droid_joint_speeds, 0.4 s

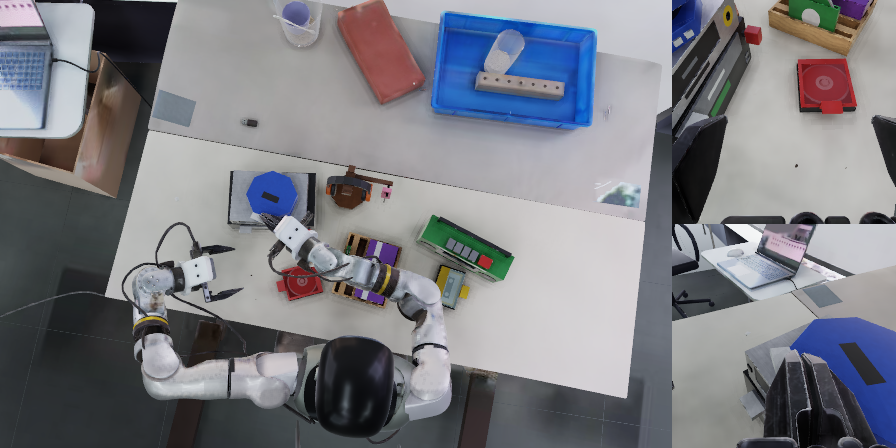R joints -68 -5 57 6 58 27 -20, 291 211 166, 47 84 -26, 88 -48 0, 0. L joints 48 94 16 13 -73 -34 -78, 179 261 135, 32 -81 -50, -93 -37 1, 78. Camera 106 41 1333, 16 2 -99, 14 -99 0

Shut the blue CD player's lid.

[0.08, 0.02, 0.07, 0.03, -0.08, -0.08, 0.01, 1.00, 0.00, 0.00, 0.00, 0.00, 0.00, 0.00, 0.00, 0.05]
